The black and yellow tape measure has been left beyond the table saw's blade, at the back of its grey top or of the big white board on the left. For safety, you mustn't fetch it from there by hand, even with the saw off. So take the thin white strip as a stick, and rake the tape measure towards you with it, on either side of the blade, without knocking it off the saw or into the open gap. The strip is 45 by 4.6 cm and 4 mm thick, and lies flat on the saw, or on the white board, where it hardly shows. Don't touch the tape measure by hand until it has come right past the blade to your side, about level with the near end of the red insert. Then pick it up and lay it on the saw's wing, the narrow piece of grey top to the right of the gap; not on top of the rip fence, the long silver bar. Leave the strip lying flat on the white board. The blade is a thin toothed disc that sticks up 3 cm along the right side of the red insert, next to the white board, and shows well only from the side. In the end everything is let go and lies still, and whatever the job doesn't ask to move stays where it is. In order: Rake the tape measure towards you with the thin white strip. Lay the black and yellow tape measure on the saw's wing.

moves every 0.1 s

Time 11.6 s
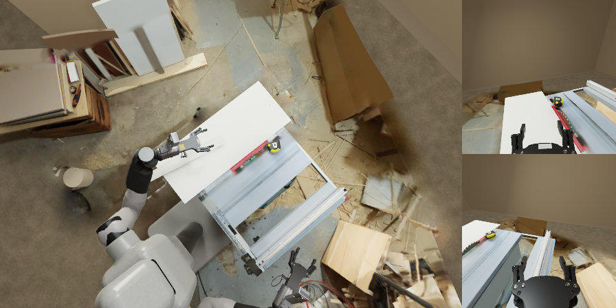C582 R578747180556525579581501442071e476776113 L476748301589527536538498407071e382774219

L496505498498500504500
L492510496497499508500
L486515493496499512500
L483519491494499515500
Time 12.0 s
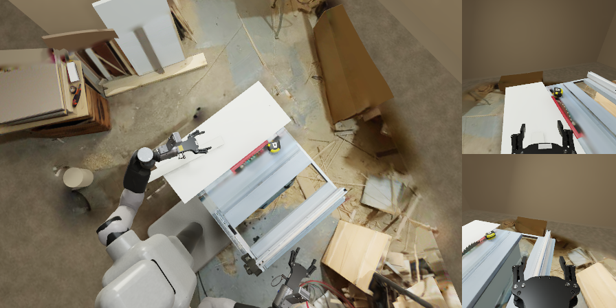C582 R578747180556525579581501442071e476776113 L472754299584541535540497408071e378772222

L481520491493499517500
L482520490494500517500
L482520491494500516500
L480523491493499518500e423425556
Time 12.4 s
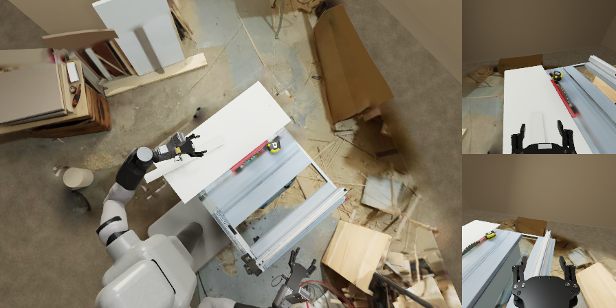C582 R578747180556525579581501442071e476776113 L467760296576557531540496409071e365764231

L474530489491498523500e431413561
L469537486489498528500e445409560
L465541485488497531500e461411558
L464542484488498532500e476417554
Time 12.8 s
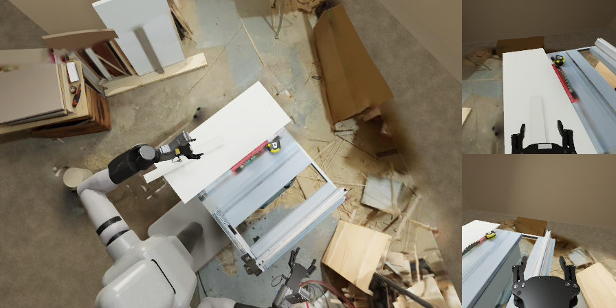C582 R578747180556525579581501442071e476776113 L461767293562574526543495410071e351743245

L463541484488498531500e489423549
L465537486490499529500e499427544
L470530490492499524500e506435536
L479520496496500517500
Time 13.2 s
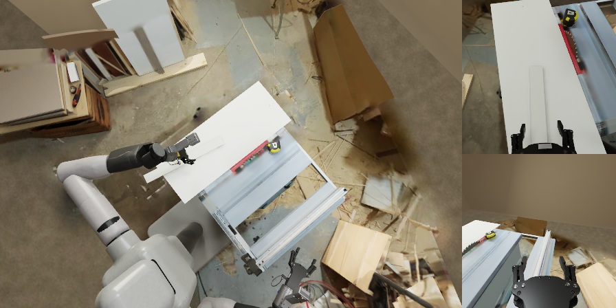C582 R578747180556525579581501442071e476776113 L449779288534593515546497411071e349718260

L486515497497500512500
L492509498498500507500
L493507498498500506500
L493507497498499506500
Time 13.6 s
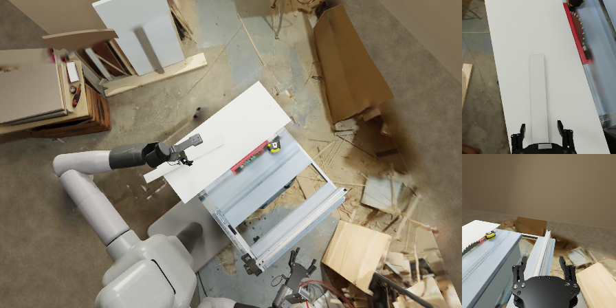C582 R578747180556525579581501442071e476776113 L446783286524596511547499411071e353709265

L493507499498499506500
L493507498498500505500
L494506498499500504500
L495506497498500504500
